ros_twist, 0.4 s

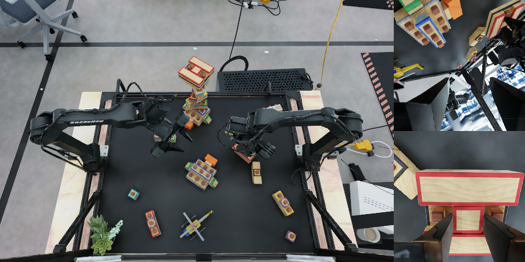R 57 -203 82, 0 0 -100, 68 73 0, 31. L 11 59 212, -31 -74 -59, 61 -63 47, 45. Camera -295 17 1010, 41 0 -91, 0 -100 0

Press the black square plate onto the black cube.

right_twist: {linear: {x: -0.113, y: -0.066, z: 0.025}, angular: {x: 0.00, y: 0.01, z: 1.40}}
right_gripper: {position: 0.000}
left_twist: {linear: {x: 0.000, y: 0.000, z: 0.000}, angular: {x: 0.00, y: 0.00, z: 0.00}}
left_gripper: {position: 0.045}
